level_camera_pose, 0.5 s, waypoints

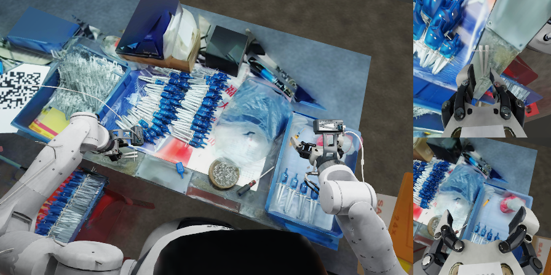R 324 764 276, 1 58 82, 100 0 -2, 126. L -315 955 291, 17 98 5, 16 2 -99, 31. Camera 1001, 0 94 34, 100 0 0
R581691319501558582600500498126 L421739323517598505516502401031

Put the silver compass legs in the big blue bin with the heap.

L420740322514599502512501401030
